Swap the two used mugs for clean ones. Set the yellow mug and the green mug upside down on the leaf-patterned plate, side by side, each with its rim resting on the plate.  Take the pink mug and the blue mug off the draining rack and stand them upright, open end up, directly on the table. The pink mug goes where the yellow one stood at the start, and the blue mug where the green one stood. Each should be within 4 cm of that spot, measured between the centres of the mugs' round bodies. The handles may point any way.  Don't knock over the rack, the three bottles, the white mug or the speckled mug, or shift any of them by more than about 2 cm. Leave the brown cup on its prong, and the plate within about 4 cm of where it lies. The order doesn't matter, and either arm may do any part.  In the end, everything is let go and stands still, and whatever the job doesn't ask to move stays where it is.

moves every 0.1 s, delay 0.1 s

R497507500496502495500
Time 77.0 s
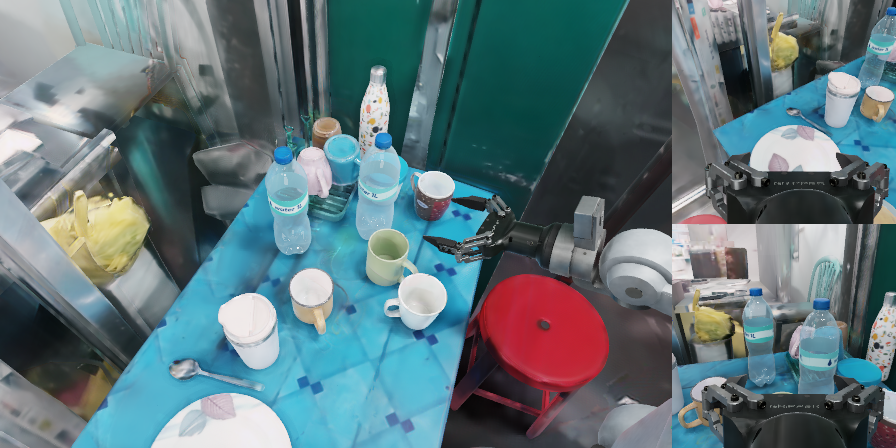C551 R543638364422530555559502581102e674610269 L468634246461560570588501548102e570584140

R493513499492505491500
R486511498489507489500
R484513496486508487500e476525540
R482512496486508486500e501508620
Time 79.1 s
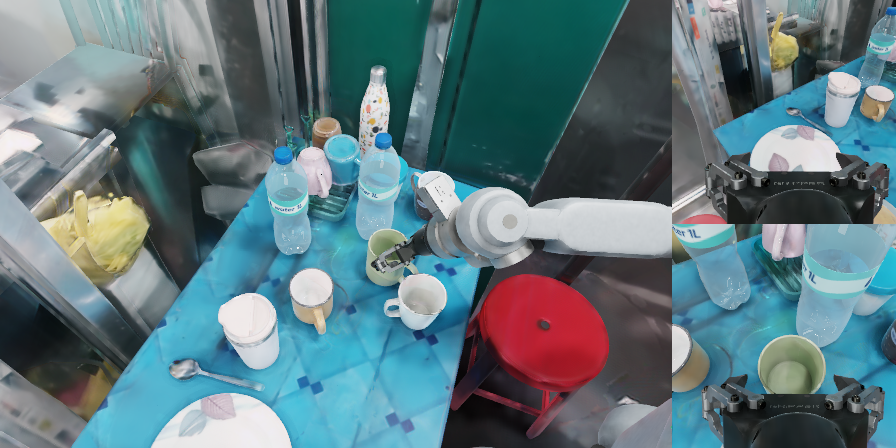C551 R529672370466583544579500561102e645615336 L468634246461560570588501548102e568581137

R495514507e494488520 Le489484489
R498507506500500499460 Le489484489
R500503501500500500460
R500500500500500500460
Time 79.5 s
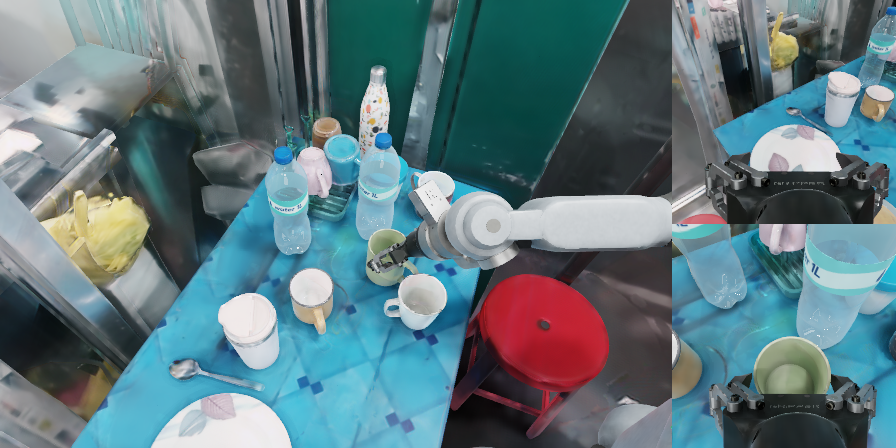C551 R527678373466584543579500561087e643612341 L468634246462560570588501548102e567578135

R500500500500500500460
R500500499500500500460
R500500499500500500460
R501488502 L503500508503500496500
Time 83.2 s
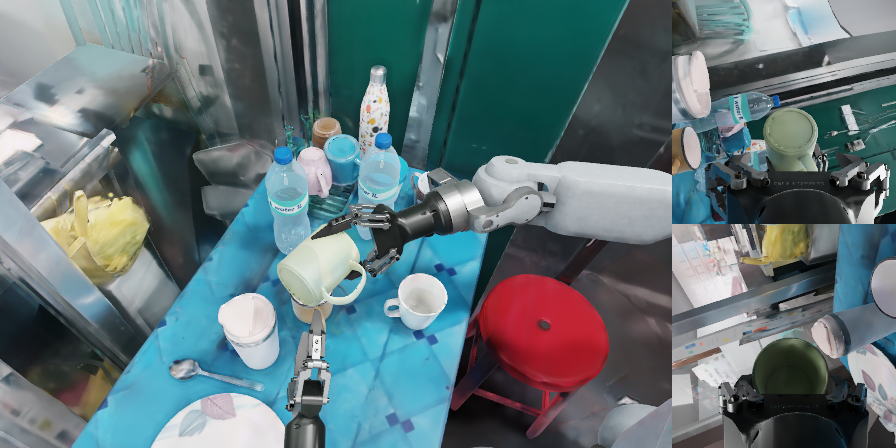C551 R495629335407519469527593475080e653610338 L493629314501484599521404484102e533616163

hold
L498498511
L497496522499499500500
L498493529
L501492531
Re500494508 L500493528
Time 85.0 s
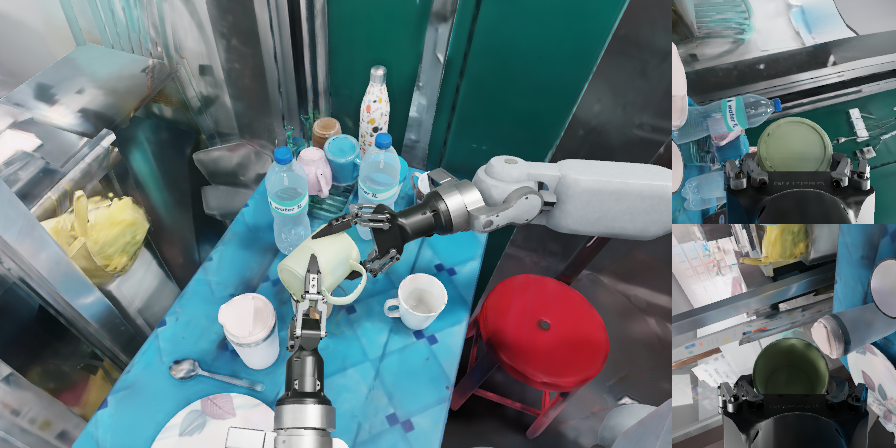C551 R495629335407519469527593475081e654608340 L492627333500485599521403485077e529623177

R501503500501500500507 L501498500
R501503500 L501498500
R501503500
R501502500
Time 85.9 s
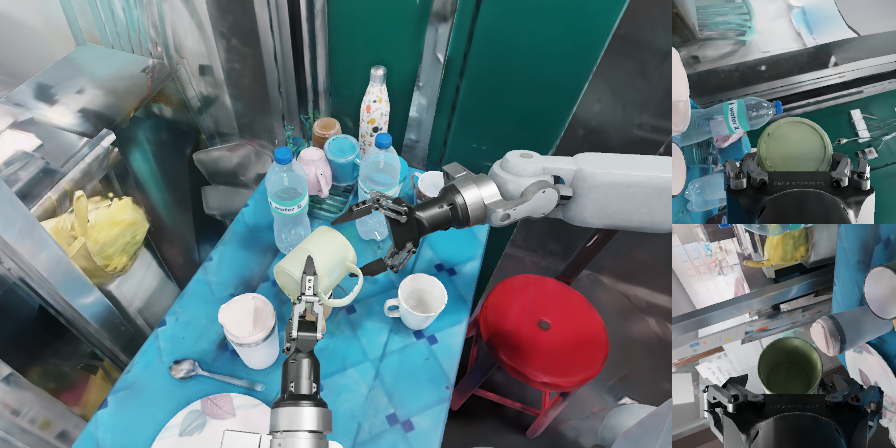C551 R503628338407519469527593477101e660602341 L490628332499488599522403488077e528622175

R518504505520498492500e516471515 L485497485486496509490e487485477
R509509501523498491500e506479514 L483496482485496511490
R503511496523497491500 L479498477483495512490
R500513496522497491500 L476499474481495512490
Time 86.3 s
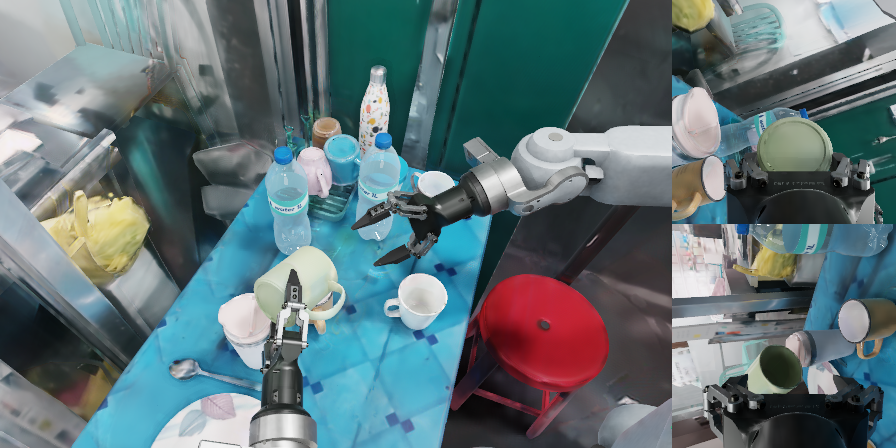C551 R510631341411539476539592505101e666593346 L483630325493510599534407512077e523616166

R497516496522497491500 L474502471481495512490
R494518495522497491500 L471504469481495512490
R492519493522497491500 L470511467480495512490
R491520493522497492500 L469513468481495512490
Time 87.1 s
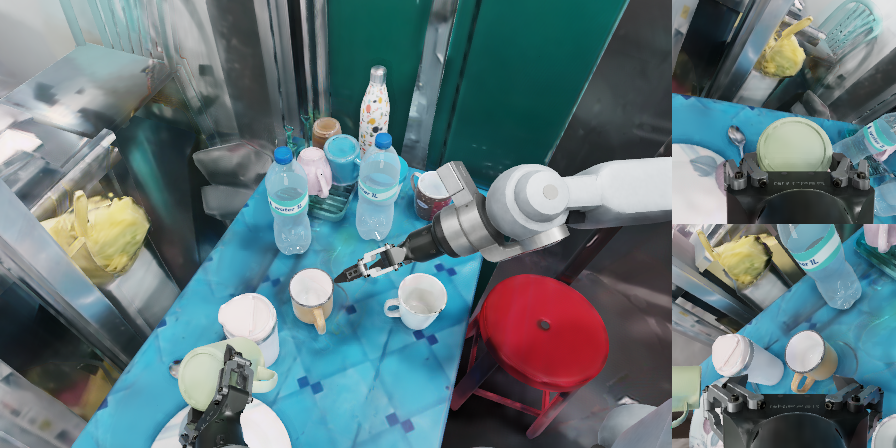C551 R507650341429569510559553561101e650602348 L459643299467558575554447565077e509601155

R488524496521497491500e466523490 L474531477481495512490
R488523497521497491500e466522488 L477535479481494511490
R489521497519498492500 L483533485482495510490e485508520
R491519499518498492500 L487531489483496509490e485509522
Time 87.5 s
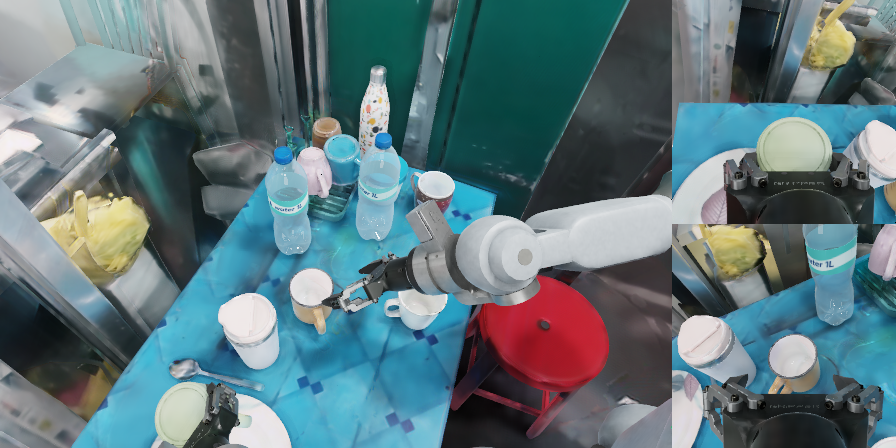C551 R502659342437572531562522575101e637611345 L450656290452569554555476580077e504603160

R492516501515498493500 L490526493486496508490
R493513502513498494500 L493523496488496507490
R496508502507499497500 L496513498493498504490
R498503498 L496504498e493498504
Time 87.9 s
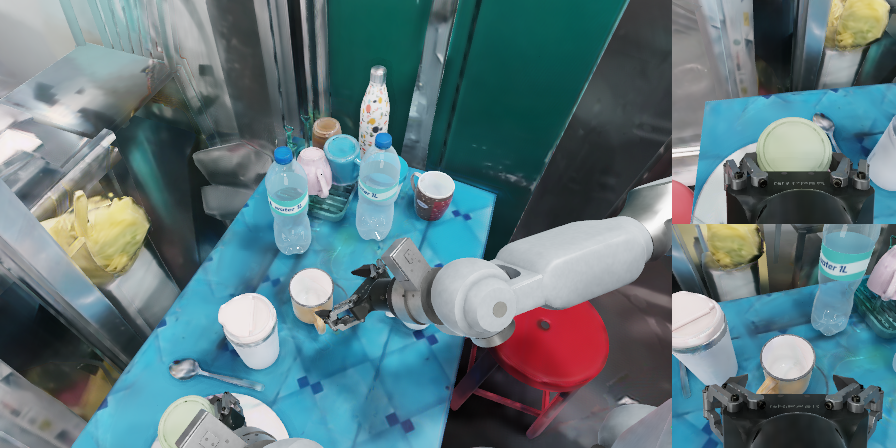C551 R500665343443569544562501579101e628614343 L448665288443572539553496585077e502608168

L495499498e493495500
L495499498
L496499498
L495499498
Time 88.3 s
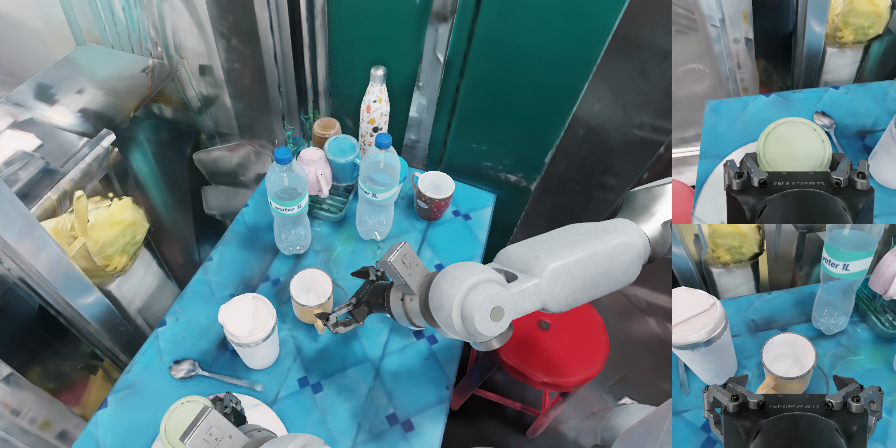C551 R500666342443569544562500579101e627614343 L448666288442573538553498585077e500608169

L496500498
L497499499
hold
hold
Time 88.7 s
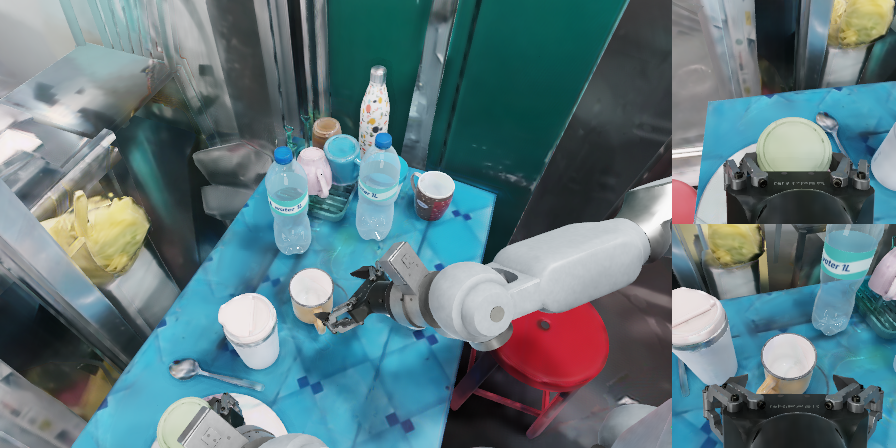C551 R499665342443569544562500579101e627614343 L447666287442572537552499585077e500608169

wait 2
R493509505 L500505500
R487518510 L500510500
R485524515 L500515500
R485525516 L501516500499500500490e496498501
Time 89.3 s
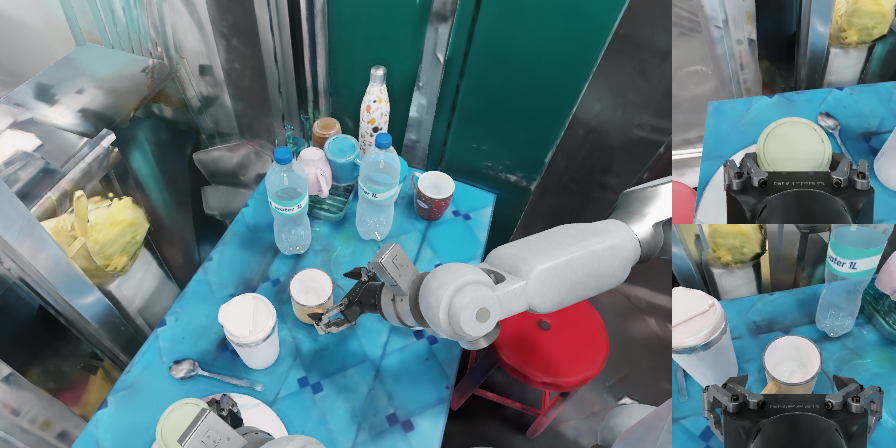C551 R495669344442569544561501579101e624615343 L446668288441572537552499585077e500608169

R487522515 L502515499e495497501
R489519513 L501511499
R491515510 L500509500
R493513509 L500508500
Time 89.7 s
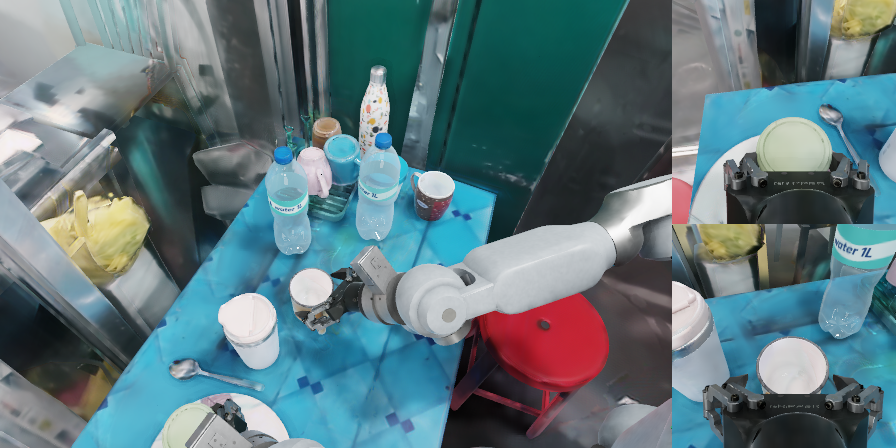C551 R490677349443569544561500579101e620615342 L446673287441572536552500585077e499607170

R497508506500501499460 L501506501500500500527
R499503503500501499460 L501503501500500500527
R500501501500500499460 L502501501501500500523
R501501501500500499460 L502502500500500499508
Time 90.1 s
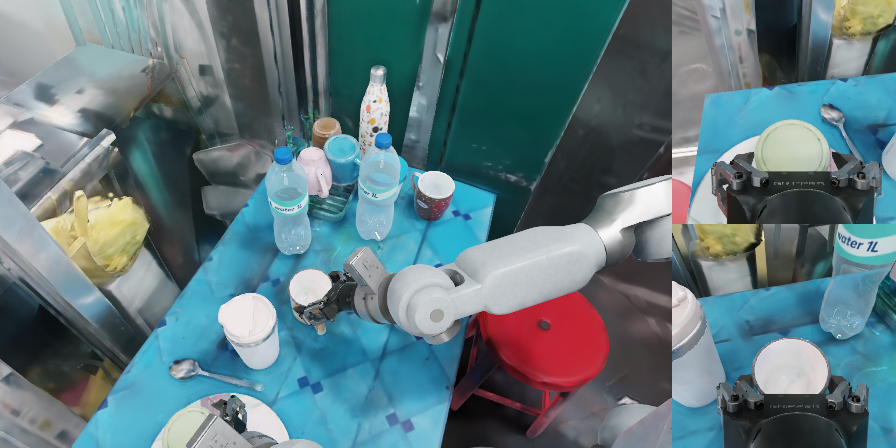C551 R488679351443569544562500579083e618615342 L446674288440571537552500585098e499608170

R501501501500500500460 L503504499
R501501501500500500460 L502502499
hold
hold
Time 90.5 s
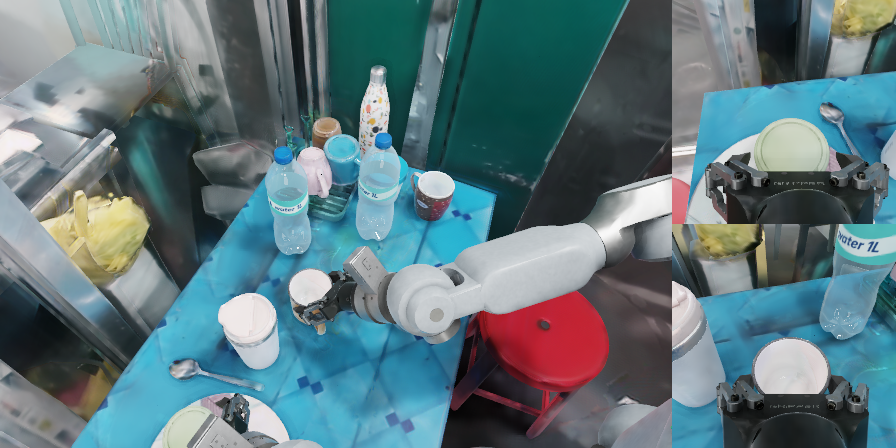C551 R488679351443569544561500579083e618615342 L446675288441572537552500585102e499607169

R501489500 L506489496
R501478500499501501490 L512478492
R498468498494501507490 L517470495505501496500
R497465497489501512490 L519470497509500492500
R500468496486501516490 L516473500512499488500
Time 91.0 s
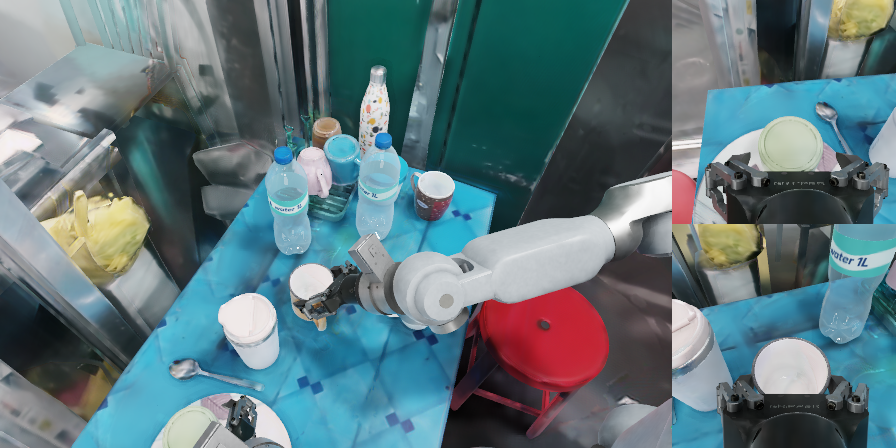C551 R489672350440569540562508578083e622614343 L451667285444574539552494585102e499604165

R501471492484501518490 L516478505514500485500
R503475490483502518490 L514479505514499484500
R504477489483502518490 L516479506514499484500
R504479488483501518490 L518478509514499485500
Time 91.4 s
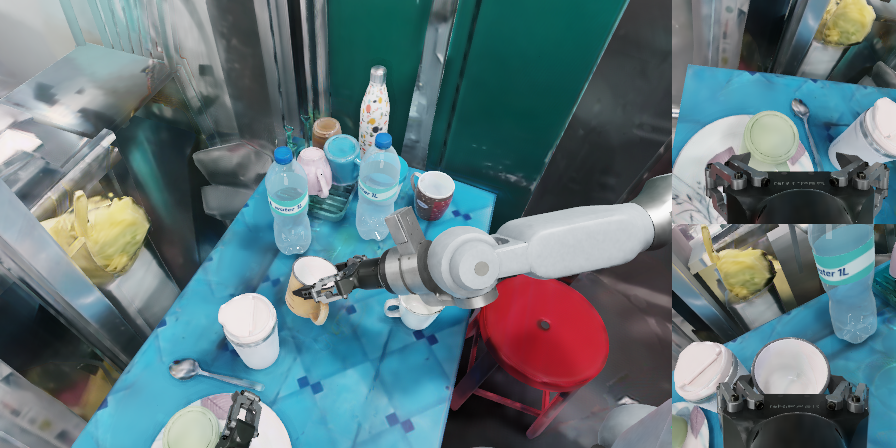C551 R489662346425560526557541571083e635612344 L459659286461576553546466582102e500596156

R504481487483501518490e531503484 L520479510514499484500
R504482487483502518490e528505480 L521479512514499484500
R504484485482502518490 L520480512514498484500
R504485485483502518490 L523481514514499484500
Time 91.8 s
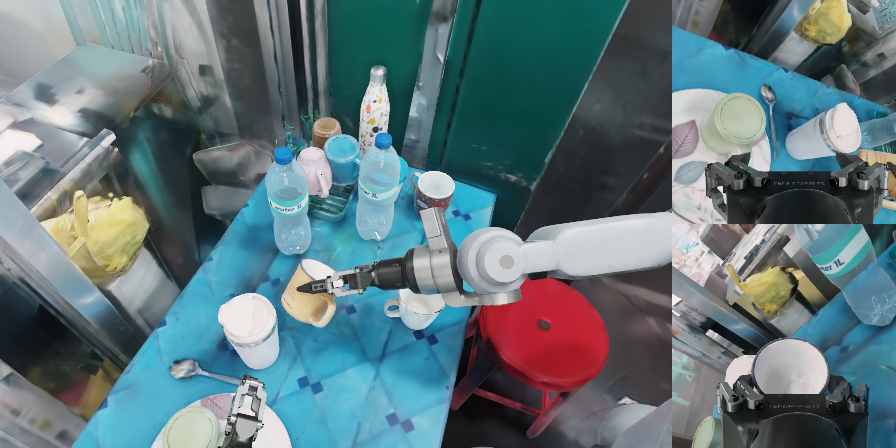C551 R490654340411543514543571556083e647613338 L468651291478570568533440573102e504593151

R504486486483502517490 L524482514514499484500
R504487485482502517490 L523482515514499484500e519510498
R503486486483502518490 L522483515514499483500
R502486486483502517490 L520484514514498484500
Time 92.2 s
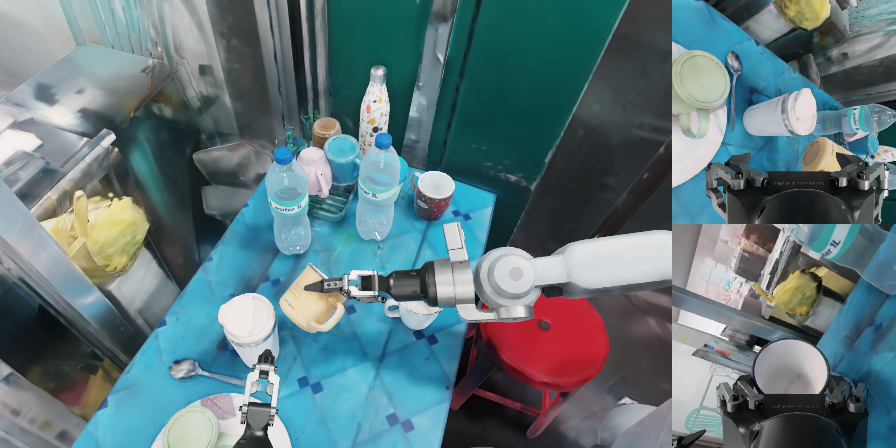C551 R492648333403521507522591534083e653615330 L478643298493558581514420558102e511596149

R502487486483502517490e503514470 L519486513513498484500
R502486488484502516490e500514470 L519487511511499485500e508504500
R502488489485502514490 L516488510510499487500e504501499
R502488492488501512490 L514491507509500489500
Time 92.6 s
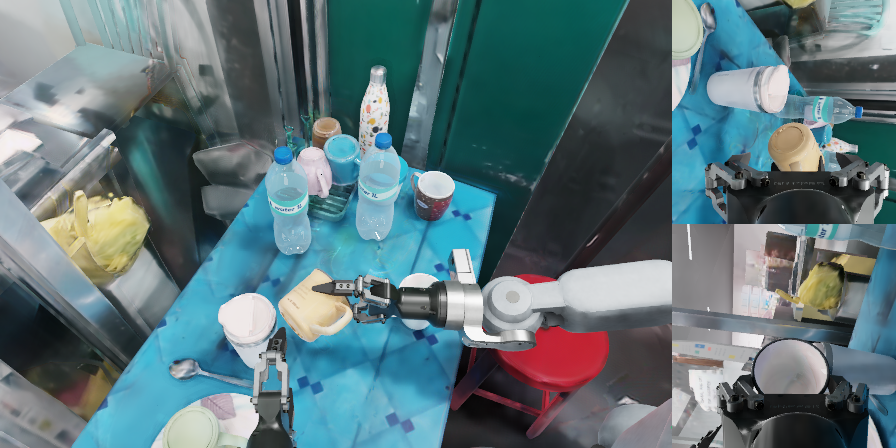C551 R493643327400499507500599511083e654619320 L486635304503542591494409542102e517599149

R501488492489501511490 L512493506508500490500
R501493497494501506490 L507497503504499494500
R499496499 L503500500e498497498
R499497501 Le495496498
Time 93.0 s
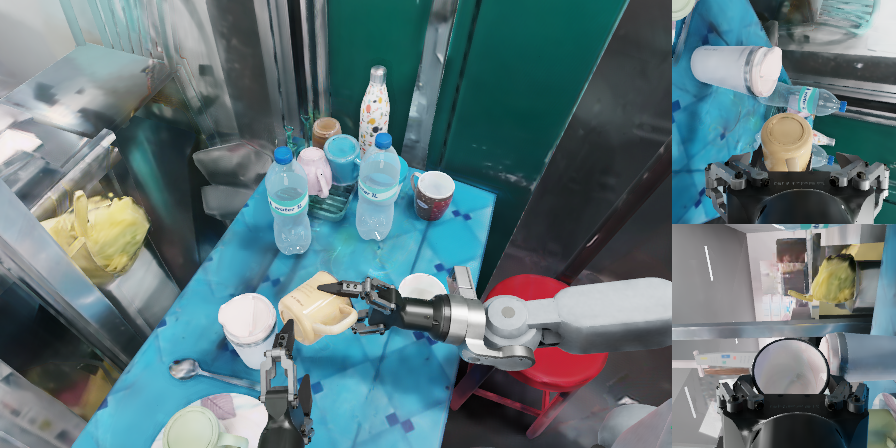C551 R493640325401489508489599499083e654621315 L490633306506533594484407534102e519601150

R500497501
R500496501 L502499501
R499496500 L502499501
R499496500 L501500500
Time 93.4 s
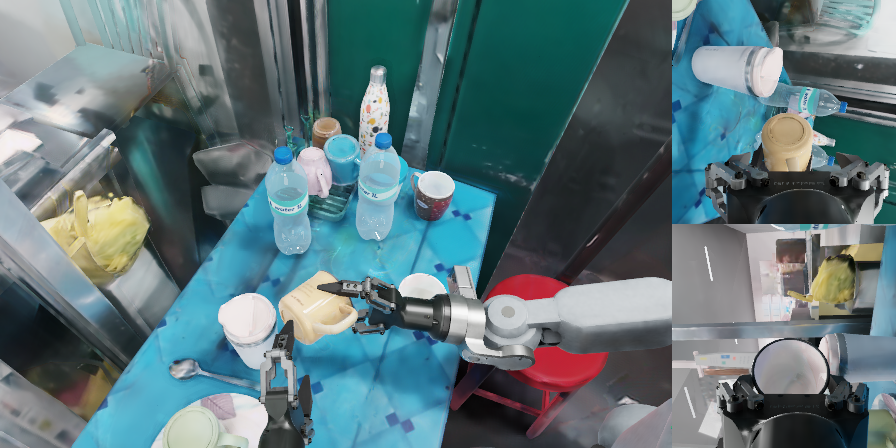C551 R493640325401489509489599499083e654621315 L490633306506533594483407534102e518600149

R499497500
R500497500
hold
hold
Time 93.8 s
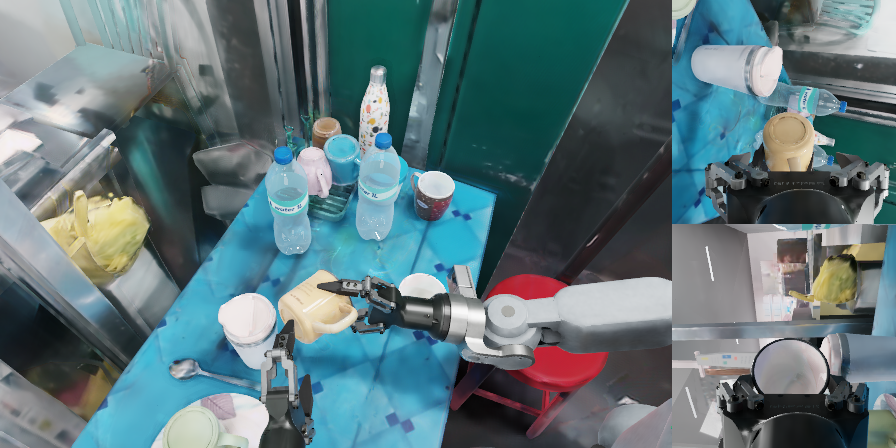C551 R493639325401489509489599499083e654621315 L490633306506533594483407534102e518600149

hold
hold
L500505510
L500510520500501501500
L499512527
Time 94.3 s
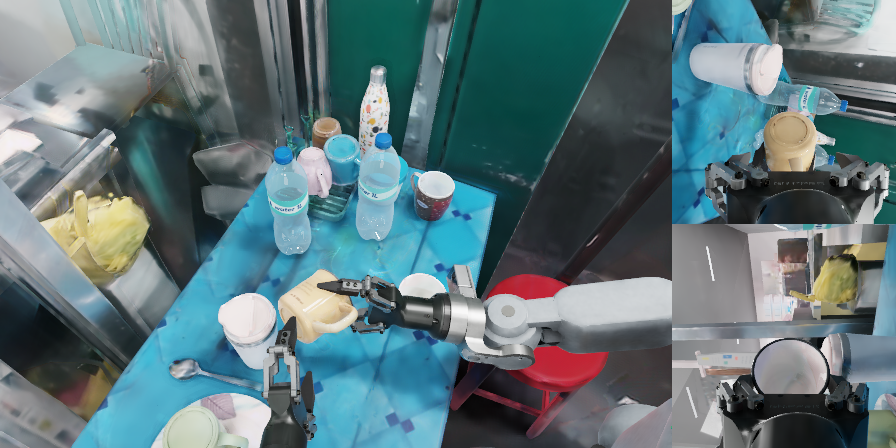C551 R493639325401489509489599499083e654621315 L491634308507533594484407534102e517602151

L499512529
L500510525
L500508521e493511517
L499507517e494508514
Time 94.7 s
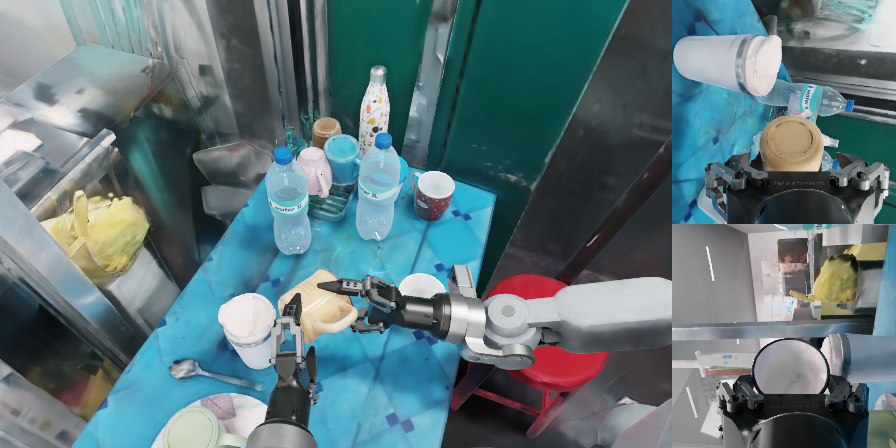C551 R493639325401489509489599499083e654621315 L491638318507533594485407533102e515609160

L499506515
L499504508500499500460
L498502502500499500460
L499501500500500500460
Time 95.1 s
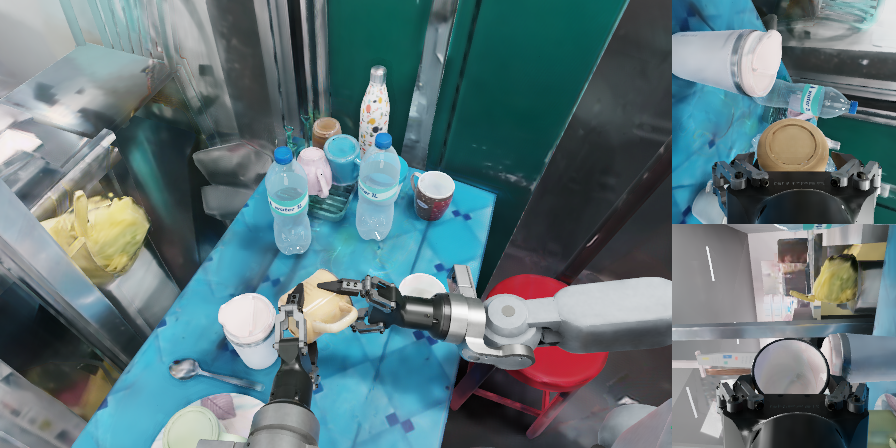C551 R493639325401489509488599499083e654621315 L491640323506533594484407533086e514612165

L499500501500500500460
L499500501500500500460
L499500501500500500460
R500501499500500500520
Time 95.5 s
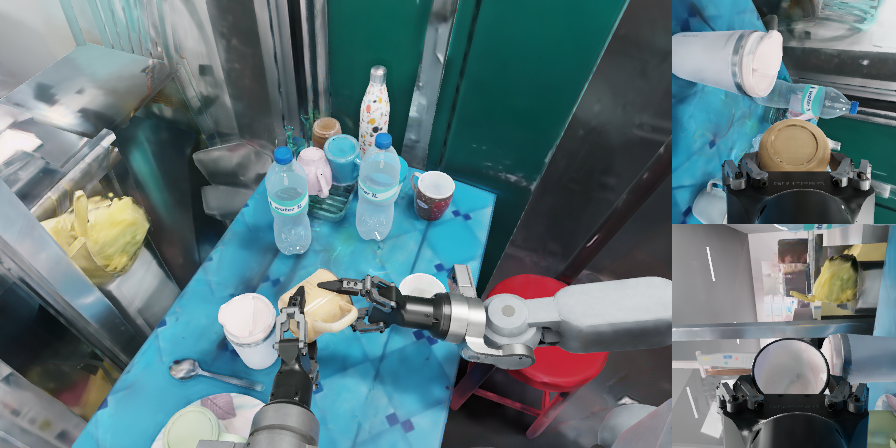C551 R493639325401489509488599499083e654621315 L491640323506533594484407534079e514612165

R500501499500500500520
R499501499500500500517
R500502500500500500506 L500497501
R500503500 L500497501
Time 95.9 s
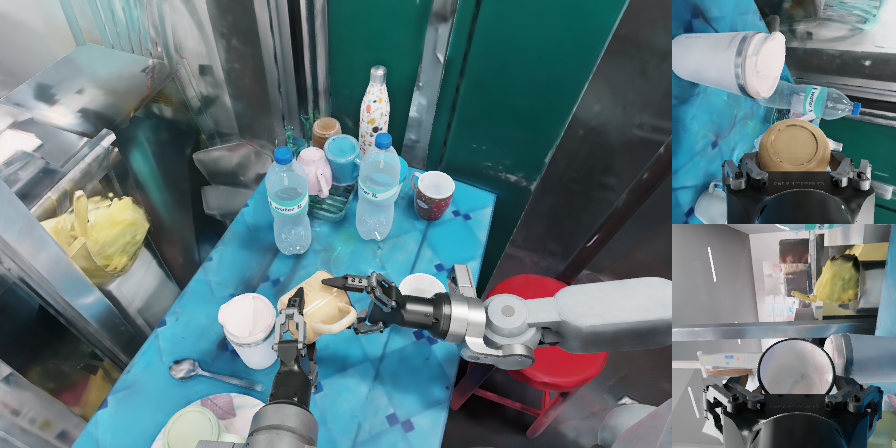C551 R493638325401488509488599499101e653621315 L491641323506534594484407534079e514612165

R500503500 L500497501
L500497500
L501498500
R518502498 L495498499
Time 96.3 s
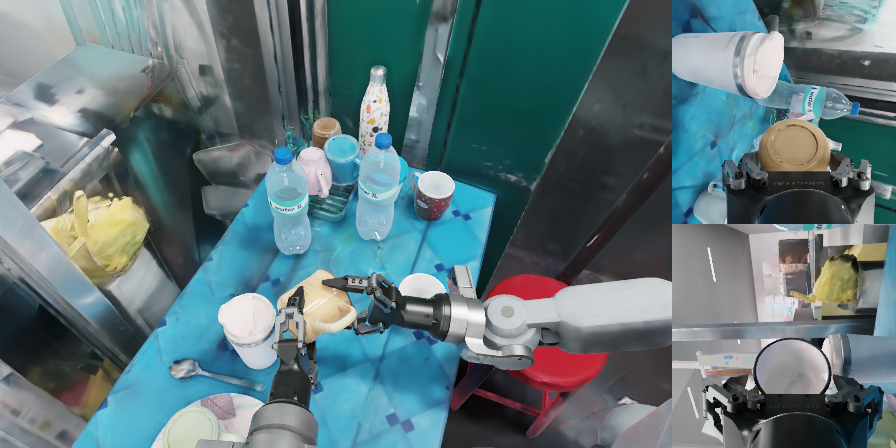C551 R493639325401488509488599499101e655621315 L491640323506533594484407534079e514612165

R537503496 L490499498500500501490
R536494506507496495500 L489501492497501505490
R526478516514493492500 L493503486495502508490
R511459530519491491500 L496503480494503511490
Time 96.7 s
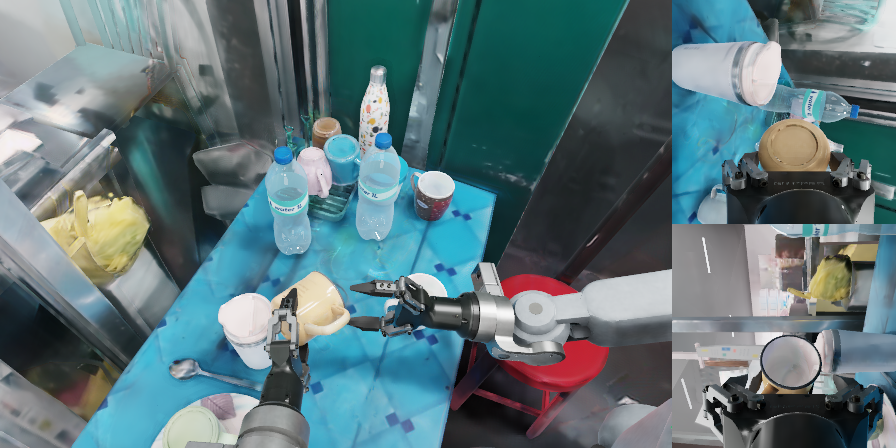C551 R504638325400492504493600504101e663614320 L488640321506535593488407536079e512610163

R501455533521489490500 L498504476493504512490
R496449543522489491500e503466545 L497505468492504514490e488470474
R495451547521489490500e497468541 L496505463491504516490
R495454553521490490500 L496507459490505517490
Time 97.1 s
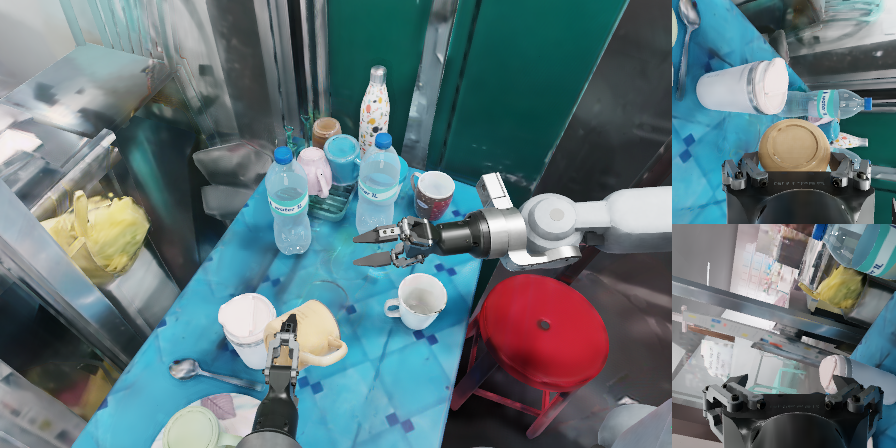C551 R506623339401510487505595532101e667600338 L486642310503546589508411546079e508600155

R495457557522490491500 L495506457491505517490
R496466563522490491500 L492507457491505516490
R497472568522491490500 L490509458490505516490
R499481570521491490495e475450543 L487510461490505517490
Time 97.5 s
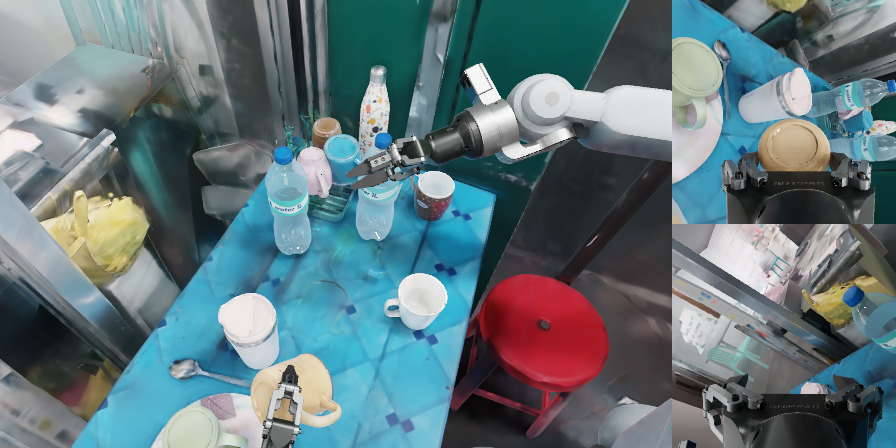C551 R504609360408531477511579560101e661587354 L483646293496558581532423556079e505583143

R500487569521491490495e477422549 L486510463490504517490
R506503572522491488494 L484510467490504516490e506479488
R508510572523490488500 L483511471490505516490e506485491
R510518571522491488500 L481513476490505517490
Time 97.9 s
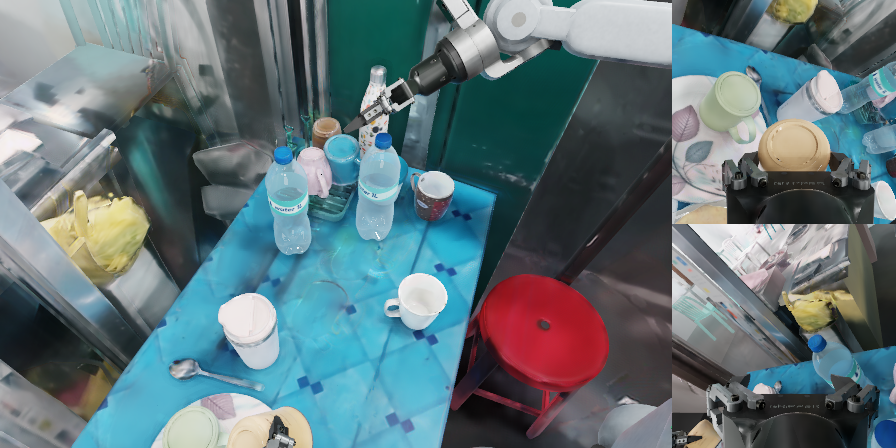C551 R505607384418551474509556583096e650564370 L477650278486567573553442563079e506572138

R509524564521491488500 L481515479490504517490
R510533556520491488500 L480515485491504516490
R509536552520491489500e467482509 L482518488490505516490
R510540543520491489495e469484507 L482519491490504516490
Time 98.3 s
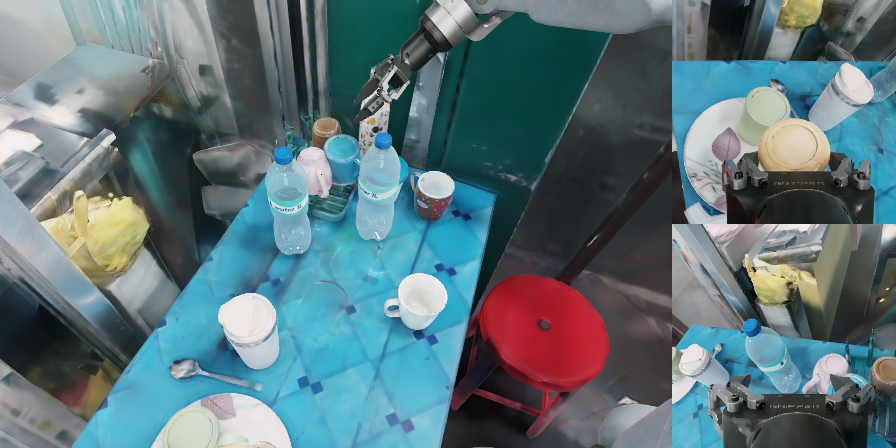C551 R509619408432571482502526597095e637554375 L469656271474571565569466565079e503568138

R511541538520490489495 L484520494491504515490
R507536526518490490500 L488520497492504513490
R504531519516491490500 L489520497493503512490
R499521511514492492500 L493518498494502511490
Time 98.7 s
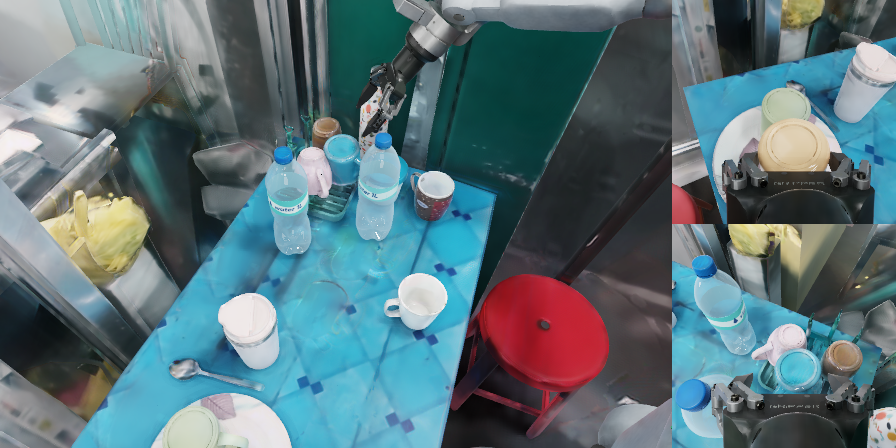C551 R513635422446584495489499599090e627550377 L464663269462572559577489563079e498570142

R498515506513494494500 L496518498494502509490
R498507502507497497500 L497511498496501505490
R498502497 L496505498
L496501498
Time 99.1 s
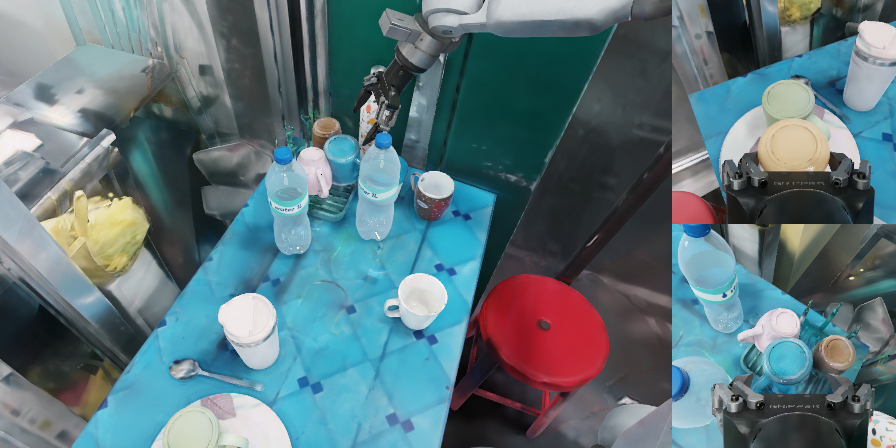C551 R513640424452588504482486597090e623549378 L463668269457571555579501561079e499577144

L497501498
L497501497
L497501497
L498501498
L498500499
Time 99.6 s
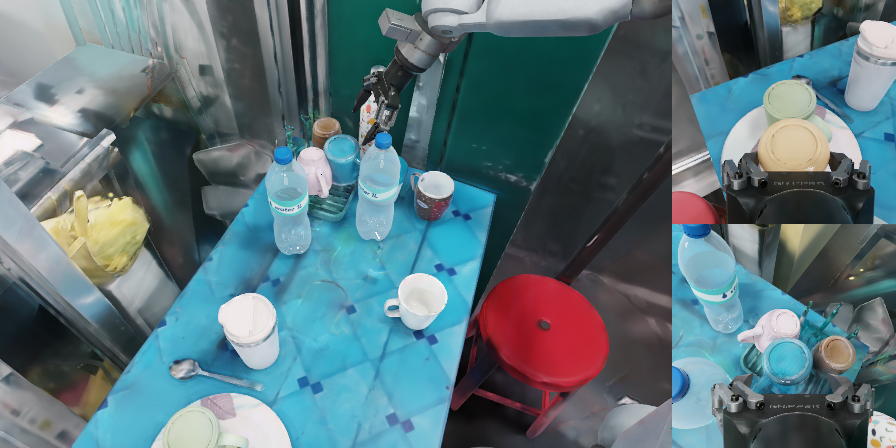C551 R513640424452588504482486597090e622549378 L462668269456571555579501561079e499577144

hold
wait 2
R495511499 L499505503
R489521498499499499500 L499510505
R485529498 L499514506
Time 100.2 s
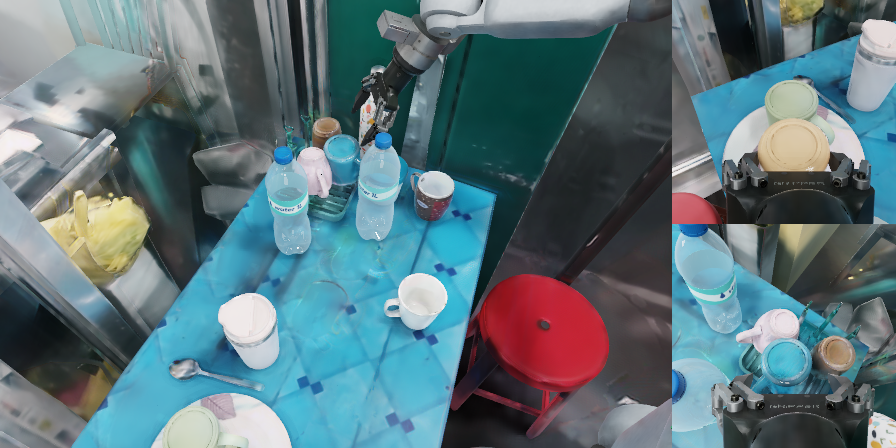C551 R511643425452588504482486597090e621550377 L462669270456571555579502561079e499579144

R485530500 L499516506500501500490
R489528501 L499514504
R490524501 L500513501
R491518502 L500510501
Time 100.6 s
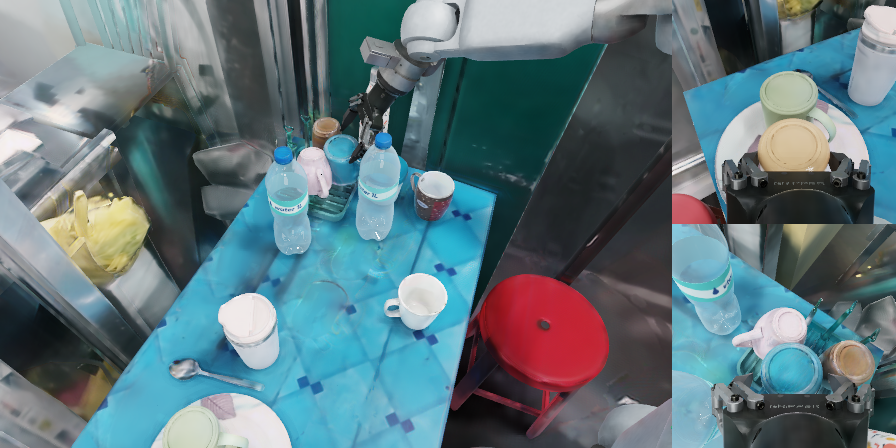C551 R506652424453588503481487597090e613555377 L461675271456571555580502560079e501583146

R493515502 L501509501
R496508501500501500460 L501504502500500500524
R499503500500501500460 L501501502500500499524
R499501500500500501460 L500500502500500499521
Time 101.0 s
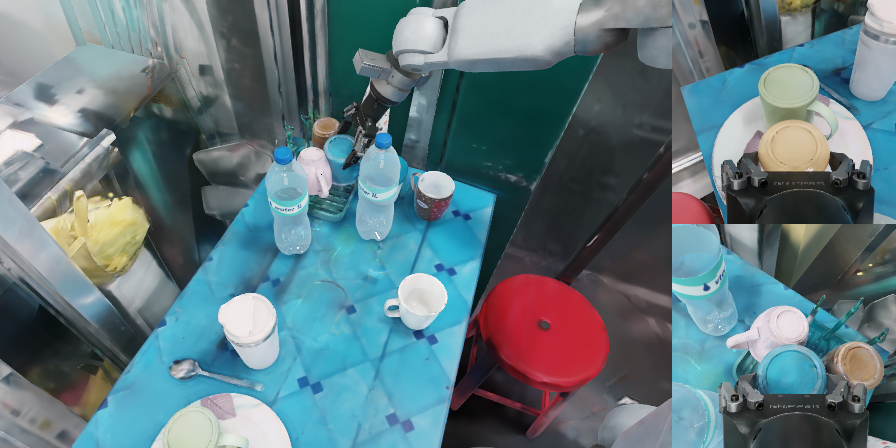C551 R504658424453588503481487597078e608558376 L461678271456571555580503561088e501586147

R499501500500500501460 L502501500500500499508
R500500500500500500460
R500500500500500500460 L502501500
hold
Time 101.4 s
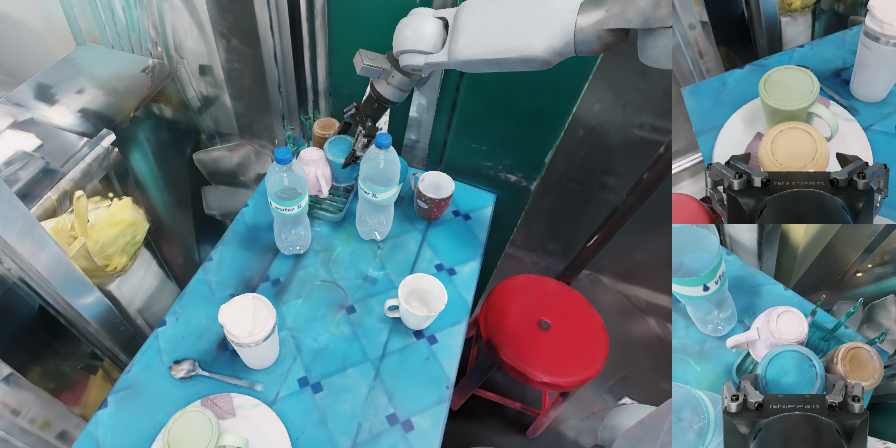C551 R503658424453588503481487597076e608559376 L461678271456571555580502561102e501586147

hold
R500488500 L506488494
R500476500 L510475488
R498458501 L512467495504499494500
R497448502 L513467503507497487500
R496439500498500503490 L510468512508495483500e502486493
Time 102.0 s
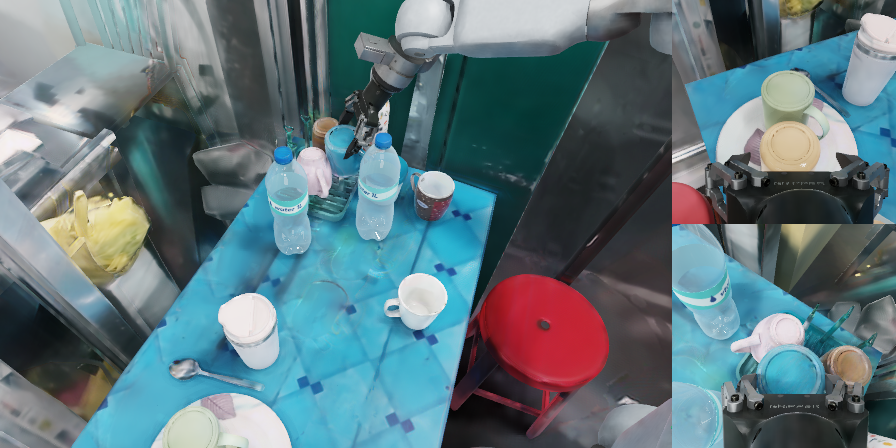C551 R504651424454589503482488597076e610555377 L465671268459573555579497562102e499577143

R496434499496501504490 L509471518509494480500e507499495
R494441495488503509490 L508470523510493480500
R492450490481504514490 L507469526510493480500
R496461488480505515490 L509465532510494480500
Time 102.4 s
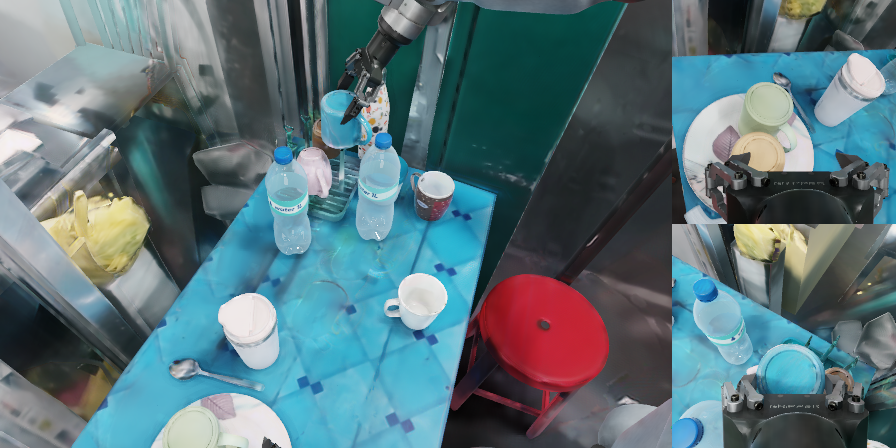C551 R502625421446584492484499599076e616546378 L470657276478575563565463567102e499574142

R497465485480506515490 L508464534509494481500e487507512
R495469475479505515490 L508465536509494481500e482506515
R495473469478505515490 L508467537509494480500
R496479462478505514490 L509467538509493480500
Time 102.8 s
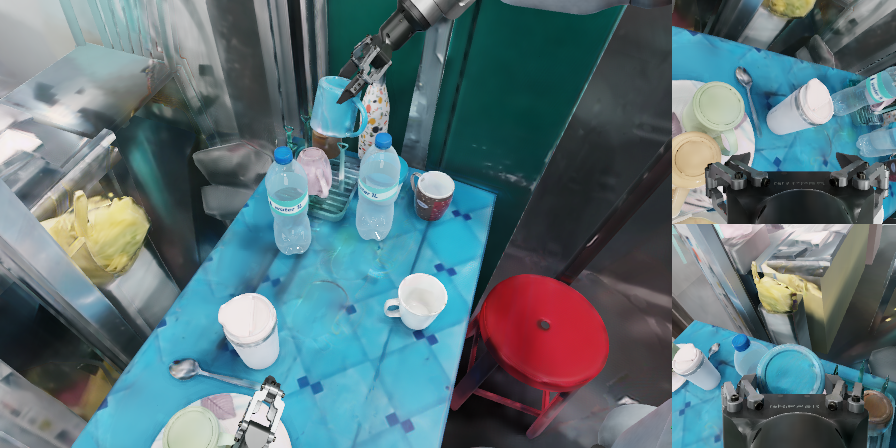C551 R501612413428565474490527596076e624550377 L476642290495569572543437564102e496579147

R497483459479505514490 L510466540509493480500
R497488452479504515490 L511465542509493479500e490524525
R498492449479504515490e529518492 L510465542509493479500e492527528
R499498446479504514490e527518491 L511467541509494480500
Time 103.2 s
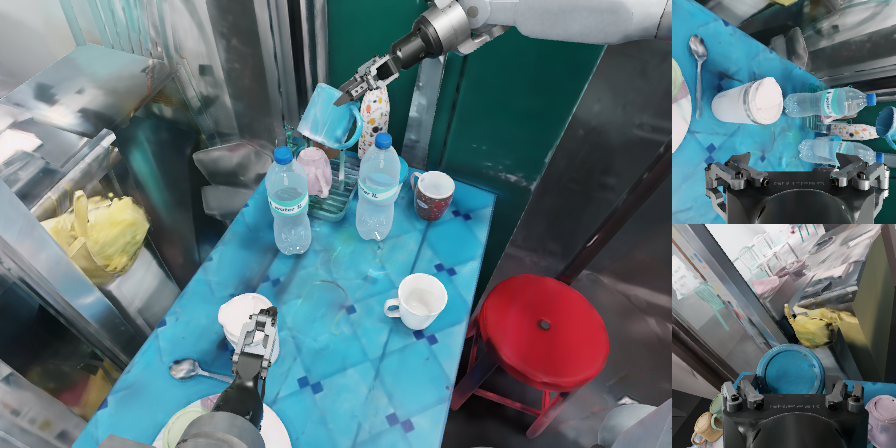C551 R499606397415538465489553584076e636559375 L481628307508559581514419557102e492589157

R500501444479503514490 L512468541509494479500
R500503442478503514490 L511469539509493479500
R500502444479504514490 L511469538509493480500e516541539
R500500450481504513490 L511473533507494481500e521541539
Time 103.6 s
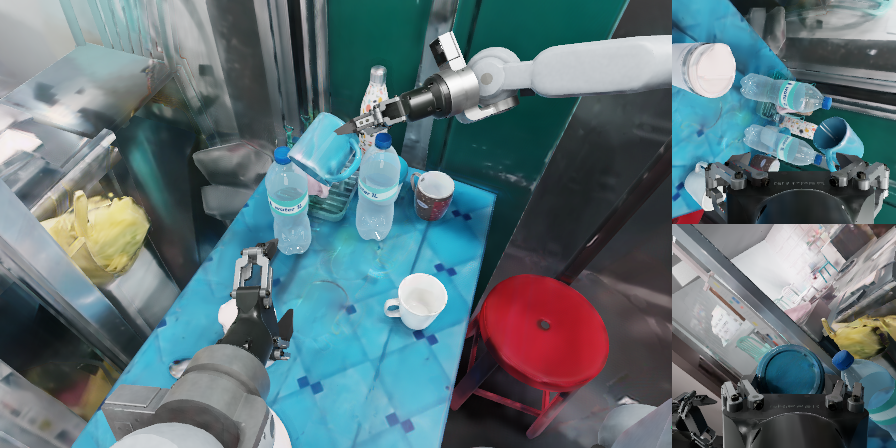C551 R498606378408512463483572568076e644566371 L486615322515545588486413547102e492601168

R500498456482503512490 L508473530507495483500
R499493466484502511490 L505478524507495486500
R499491471486502510490e501523490 L506483520506496487500e527528531
R499491485493501506490e501515493 L504492511502498492500e522521523
